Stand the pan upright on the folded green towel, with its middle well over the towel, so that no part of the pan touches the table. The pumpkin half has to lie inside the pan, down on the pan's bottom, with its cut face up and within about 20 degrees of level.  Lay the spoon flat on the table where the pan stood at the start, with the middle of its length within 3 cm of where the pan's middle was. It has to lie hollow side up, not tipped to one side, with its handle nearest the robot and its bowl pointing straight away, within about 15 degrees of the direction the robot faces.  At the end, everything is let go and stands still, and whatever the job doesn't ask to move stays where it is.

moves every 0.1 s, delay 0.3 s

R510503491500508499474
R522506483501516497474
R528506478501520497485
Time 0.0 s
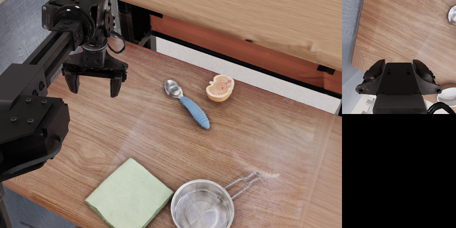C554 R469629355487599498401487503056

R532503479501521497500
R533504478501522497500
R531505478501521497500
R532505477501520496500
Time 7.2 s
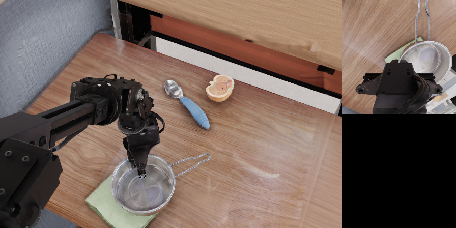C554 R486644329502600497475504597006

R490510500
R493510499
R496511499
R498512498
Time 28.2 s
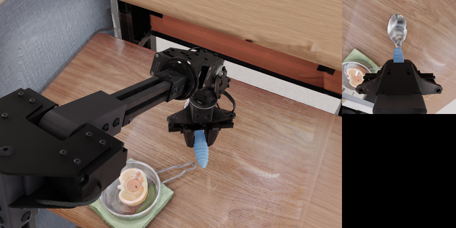C554 R512639334500600498400500496022

R501505468501516500490
R500508468501516500490
R499514471501516501490
R499517476501515501490
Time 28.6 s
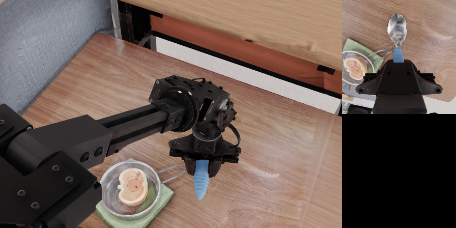C554 R513639321500600498402501517022

R499514484501510501490
R499514490501508501490
R499515495501508500490
R498516495500508501490
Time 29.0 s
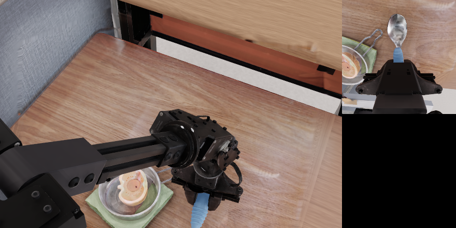C554 R513645311500600498406500535022

R497516496499506502490
R497514497499505502490
R497510497500503502490
R497510499
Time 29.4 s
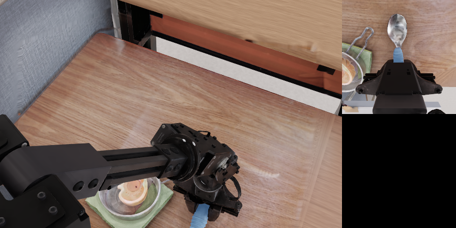C554 R513648310501600500410501544022

R497511500500499501490
R496512500
R495511500499498502490
R496508501499498502519
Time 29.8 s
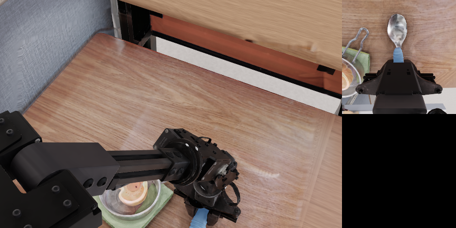C554 R513651310501600500411501546022

R497506500500499501519
R497504500500499501515
R497504500
R497504500
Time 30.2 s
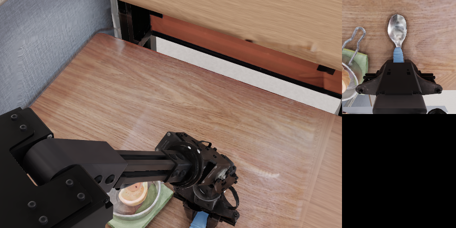C554 R513653309501600500411501546037

R497504500
R498503499
R498503500
hold
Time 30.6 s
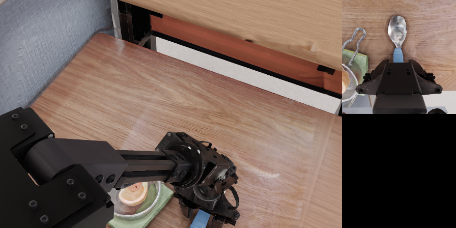C554 R513653309500600500411500546039

hold
hold
hold
R503479499500501499500
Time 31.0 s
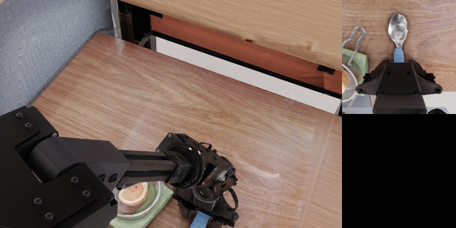C554 R513654309499600500411500546039

R506458499500502498500
R507441500501502496500
R507433502502501495500
R505456501502501496500
R505482501502501497500
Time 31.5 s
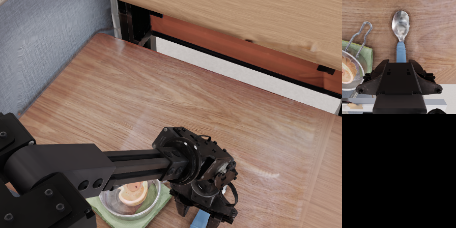C554 R512643309497600498411498546039

R502496498
R501498498
R501497499
R501497499
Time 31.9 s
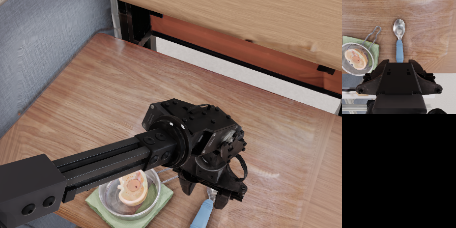C554 R513632310500600500411500545039

R502498499
R502499499
hold
hold
hold
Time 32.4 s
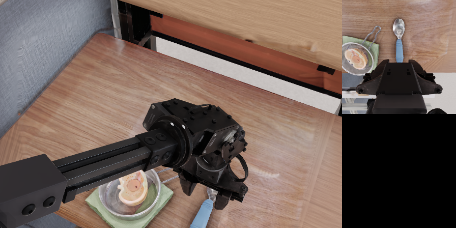C554 R513632310500600500411500546039

hold
hold
hold
hold
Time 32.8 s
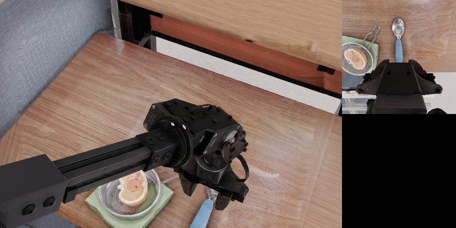C554 R513632309500600500411500546039

hold
hold
hold
hold
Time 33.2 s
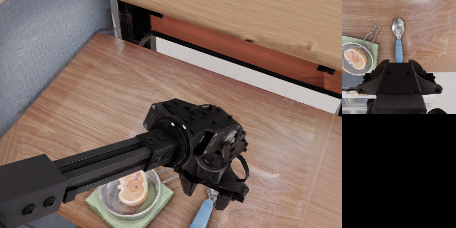C554 R513632309500600500411500546039

hold
hold
hold
hold
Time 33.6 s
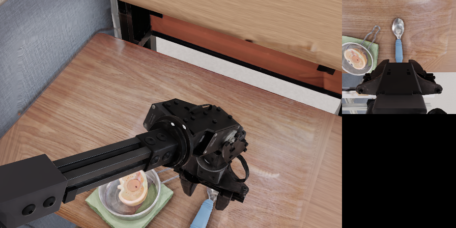C554 R513632309500600500411500546039

done
